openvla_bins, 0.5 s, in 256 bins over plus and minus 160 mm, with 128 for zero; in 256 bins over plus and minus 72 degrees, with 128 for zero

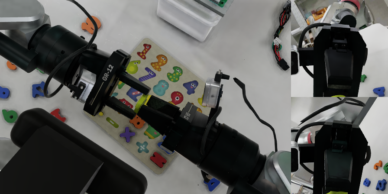R 8 22 644, -85 -52 10, 26 -26 93, 48. L -17 5 645, 85 52 -10, -48 83 27, 38. Camera 826, 0 -18 -98

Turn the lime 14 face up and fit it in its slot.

131 130 128 128 128 128 0 125 126 129 128 128 128 83
